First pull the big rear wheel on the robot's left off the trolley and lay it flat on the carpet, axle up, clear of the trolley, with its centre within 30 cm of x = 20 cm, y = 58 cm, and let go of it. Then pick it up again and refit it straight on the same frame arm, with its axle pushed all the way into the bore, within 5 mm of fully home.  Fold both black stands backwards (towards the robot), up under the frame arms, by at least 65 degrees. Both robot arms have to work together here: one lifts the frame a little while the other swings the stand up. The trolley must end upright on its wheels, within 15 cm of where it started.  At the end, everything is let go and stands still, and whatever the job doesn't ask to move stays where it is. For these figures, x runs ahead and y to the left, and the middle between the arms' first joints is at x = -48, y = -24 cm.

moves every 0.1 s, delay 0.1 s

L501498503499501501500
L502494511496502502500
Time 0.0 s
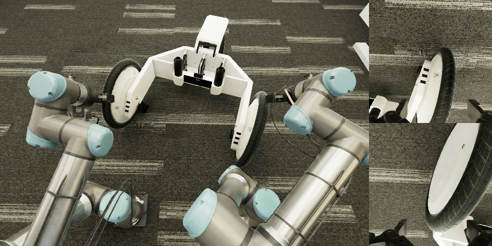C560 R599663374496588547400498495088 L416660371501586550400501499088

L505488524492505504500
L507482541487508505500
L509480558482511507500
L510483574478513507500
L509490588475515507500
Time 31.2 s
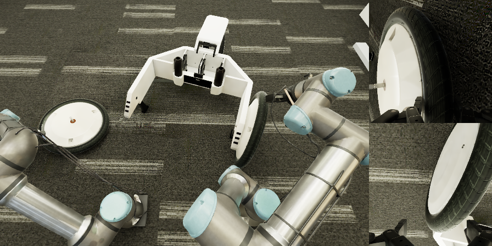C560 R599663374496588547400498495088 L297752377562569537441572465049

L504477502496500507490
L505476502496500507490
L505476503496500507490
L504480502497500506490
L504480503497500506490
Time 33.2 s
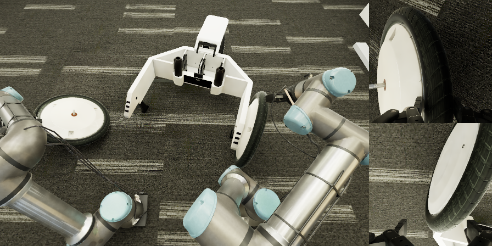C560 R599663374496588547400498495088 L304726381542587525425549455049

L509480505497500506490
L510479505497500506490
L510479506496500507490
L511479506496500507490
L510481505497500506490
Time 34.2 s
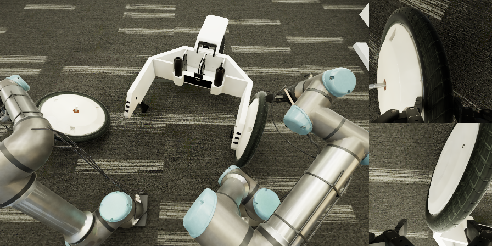C560 R599663374496588547400498495088 L310715385530594518419535452049

L512480506496500507490
L511482506497500506490
L512482506497500506490
L512482506497500506490
L512482506496500506490
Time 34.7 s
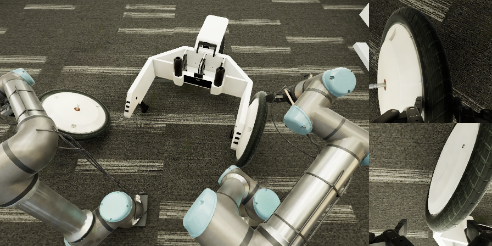C560 R599663374496588547400498495088 L314709387524596514417528451049

L513482507496500506490
L513482507496500507490
L513481507496500507490
L512482507497500506490
L513483507497500506490
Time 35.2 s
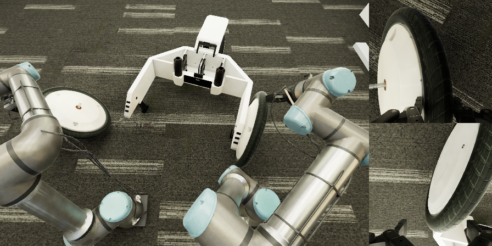C560 R599663374496588547400498495088 L318704389518598510416521450048

L513483507497500506490
L514483508497500506490
L515482508496500507490
L515482509496500507490
L515482509496500507490
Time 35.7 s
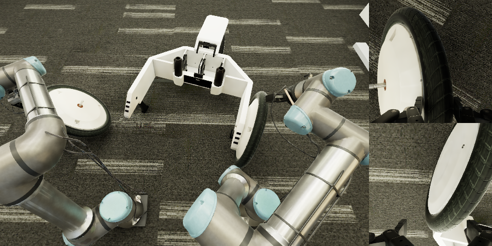C560 R599663374496588547400498495088 L322699392511599507415513449048

L514484508497500506490
L514485508497500506490
L514485508497500506490
L515485509497500506490
L516484509496500506490
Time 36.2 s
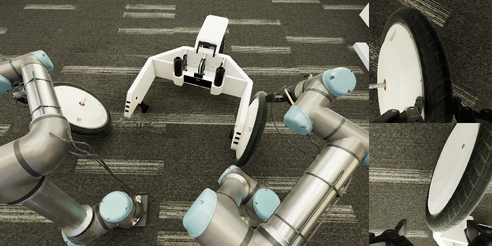C560 R599663374496588547400498495088 L326695394505600503414506449048

L516484509496500506490
L517484509496500507490
L516485509497500506490
L516486509497500506490
L516486509497500506490
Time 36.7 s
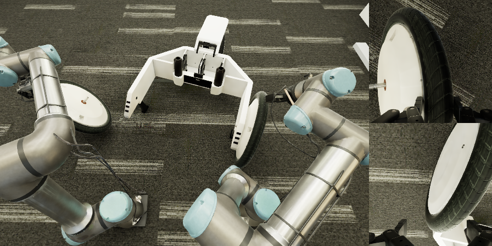C560 R599663374496588547400498495088 L331690397499600499414498449048

L516486509497500506490
L517486510496500507490
L517487510496500507490
L517487510496500507490
L516488509496500506490
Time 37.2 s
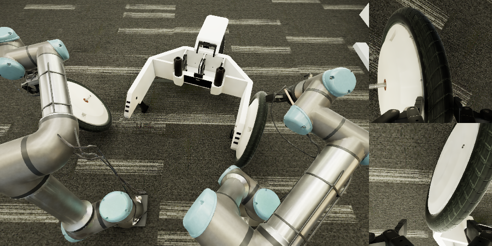C560 R599663374496588547400498495088 L336686400492600495414491449048

L516488509497500506490
L517488509497500506490
L517489510497500506490
L518488510496500507490
L518488511496500507490
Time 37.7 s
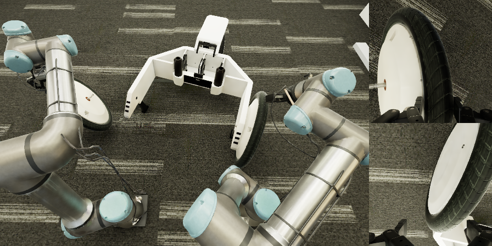C560 R599663374496588547400498495088 L342683403486599492415483450048

L518489511496500507490
L517490510496500506490
L517490510498500504490
L517491510
L518491511500500500490
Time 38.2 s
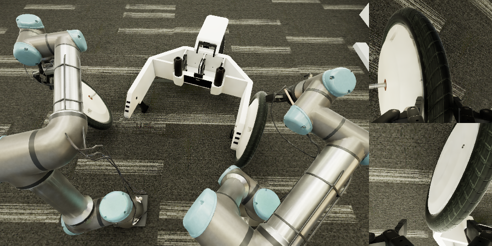C560 R599663374496588547400498495088 L347680407480597488416476451047

L519491511501500499460
L517493510501500498460
L518493511501500497460
L519495511502500496490
L520495512502500496490
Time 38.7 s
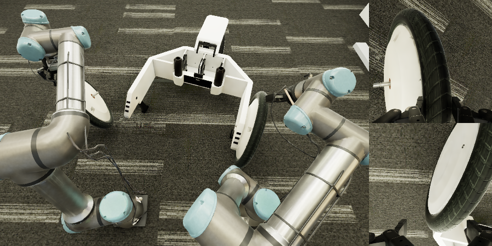C560 R599663374496588547400498495088 L353677410480597489416477450045

L521496513502500495490
L519497511502500495490
L519498511502500495490
L520499511502500495490
L521500512502500495490
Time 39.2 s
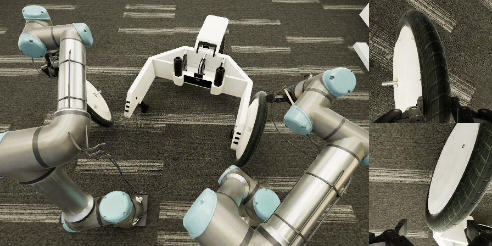C560 R599663374496588547400498495088 L358676413484598491415482450044

L522500513502500495490
L520501511502500495490
L520501512502500495490
L520502512502500495490
L521502512502500495490
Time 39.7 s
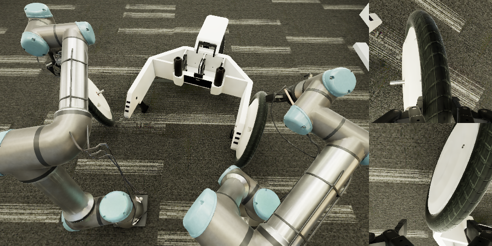C560 R599663374496588547400498495088 L364675417488599494415487449044

L522502513502500495490
L520502511501500495490
L520503512502500495490
L521503512502500494490
L521504512503500494490
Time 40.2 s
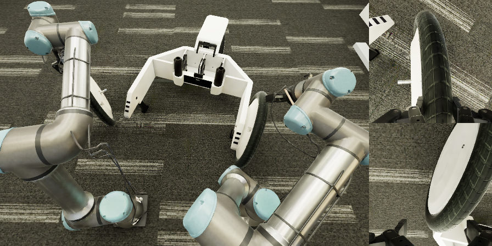C560 R599663374496588547400498495088 L370675420493600497414492449045

L519504511502500494490
L519504511502500495490
L520505511501500496490
L521505512501500496490
L519505510
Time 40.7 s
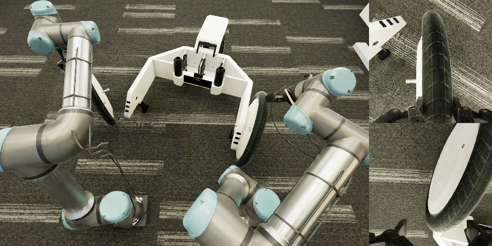C560 R599663374496588547400498495088 L375675424498600500414498449045

L514505508
L508504505
L504498503
L502491502
L501491501
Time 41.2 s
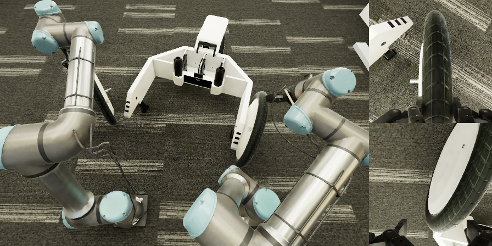C560 R599663374496588547400498495088 L379675426500600500414500449046

L506492502500506500490
L511493502500513500490
L512496502500514500490
L516497503500518500490
L518497503500521500490
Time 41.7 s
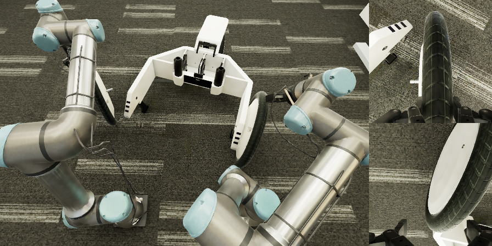C560 R599663374496588547400498495088 L382674426500600499410500455046

L517497503501520500490
L518497502501522500490
L519498502501523500490
L517498502501521500490
L519498503500522500490
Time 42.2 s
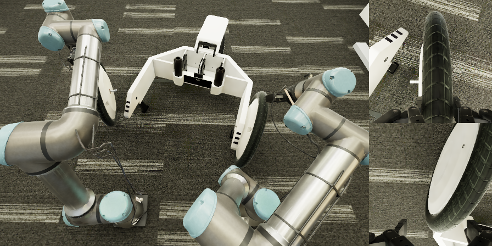C560 R599663374496588547400498495088 L387674427500600500403500476046

L520498503500523500490
L518498503500521500490
L518498502500521499490
L517498502500520499490
L517498502500520499490
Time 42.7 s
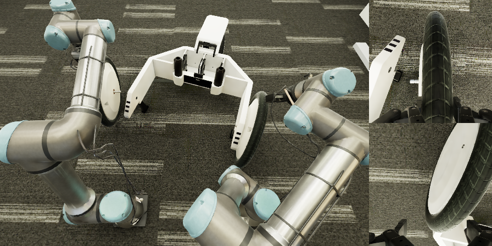C560 R599663374496588547400498495088 L393674428500600500400500498046

L513498501500516500490
L513498501500515500490
L512498501501514500490
L511498501501514500490
L511498502501514500490
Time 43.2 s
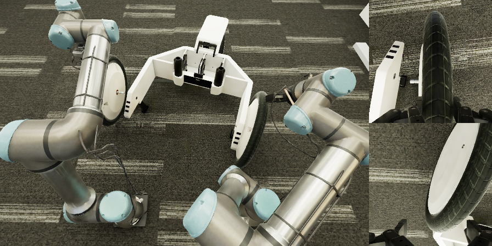C560 R599663374496588547400498495088 L397674429500600499401501515046

L510498502501512500490
L509499501500509500490
L508499500500507500490
L507499499500504500490
L507500498500503500490
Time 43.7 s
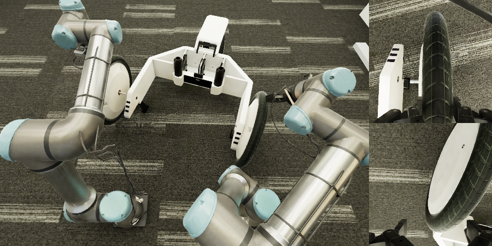C560 R599663374496588547400498495088 L401674429500600500404501526046

L506500498
L505500498
L505499499
L504499499501501500490
L504499499
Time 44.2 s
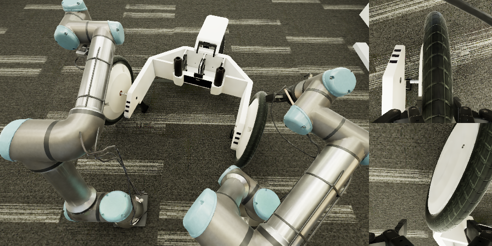C560 R599663374496588547400498495088 L403675429500600499404501528046

L503499499
L503499499501501500490
L503499499
L503499499
L503499499500501500490
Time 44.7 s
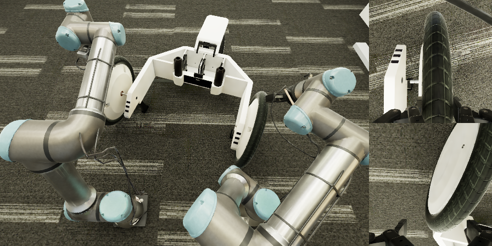C560 R599663374496588547400498495088 L404675429500600500404500529046

L503499499
L503499499
L503499499
L502499499500501500490
L502498499
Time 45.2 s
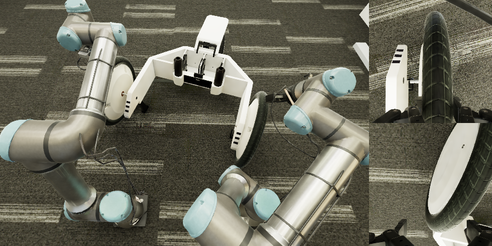C560 R599663374496588547400498495088 L405675429500600499405500530046

hold
hold
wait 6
L501500499
L503500498500500499490
L505501497
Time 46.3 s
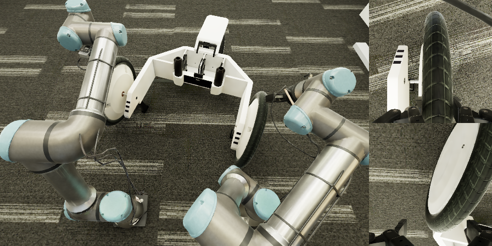C560 R599663374496588547400498495088 L406675428500600499405500531046

L506502497
L507502497
L507502498
L506502498
L506502498
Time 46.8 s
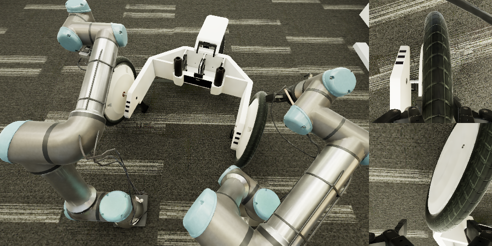C560 R599663374496588547400498495088 L407675427501600500405501531046

L506502498
L505502499
L505502499
L505502499
L505502499
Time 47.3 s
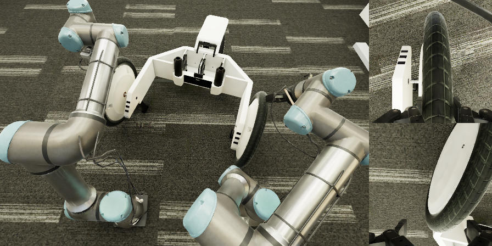C560 R599663374496588547400498495088 L408675427501600500405501531046

L505502499
L505501499
L505501499
L505501499
L505502498
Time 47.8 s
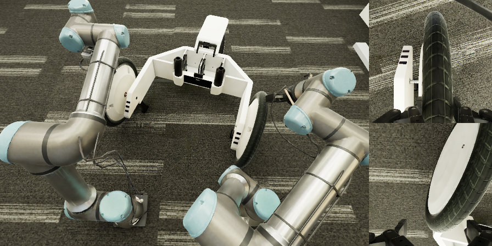C560 R599663374496588547400498495088 L409675427501600500405501531046

L505502498
L505502498
L505502499
L504501500
L503501500
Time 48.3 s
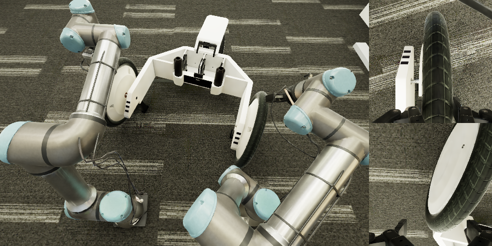C560 R599663374496588547400498495088 L410675426501600500405501531046

L503501500
L502501500
L502501500
L502501500
hold
hold
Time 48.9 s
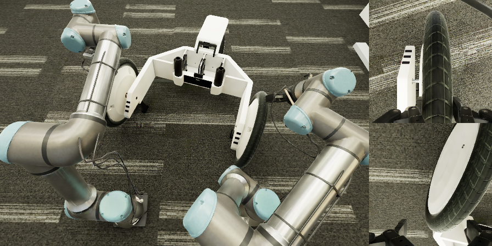C560 R599663374496588547400498495088 L411675426501600499405501531046

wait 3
L502500499
L505500498
L507500497
L509500496
L507500497
L507500497
L507500497
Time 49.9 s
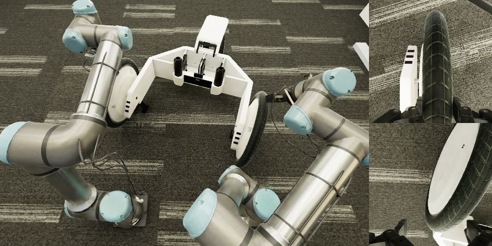C560 R599663374496588547400498495088 L413675425501600500405501531046

L507500497
L507500497
L507500497
L506500498
L506500498
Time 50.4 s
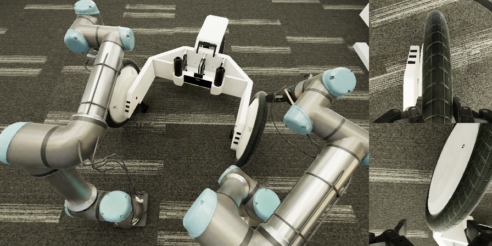C560 R599663374496588547400498495088 L415675425501600500405501531046

L504500498
L504500498
L504500498
L504500499
L504500499
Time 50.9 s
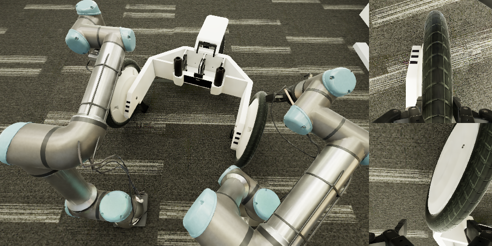C560 R599663374496588547400498495088 L417675424501600500405501531046

L504500499
L504500498
L504500498
L504500498
L504500498
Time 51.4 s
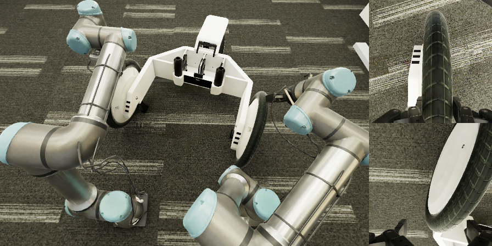C560 R599663374496588547400498495088 L418675424501600499405501531046

L503500499
L503500499
L502500499
hold
L501500499500501500535
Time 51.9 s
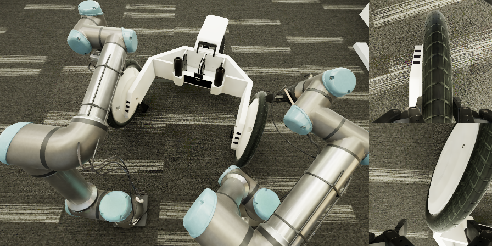C560 R599663374496588547400498495088 L419675424501600500405501531046

L501500499500501500535
L501500499500501500535
L501501500499501500535
L501501500499500500534
L500502500499500500521
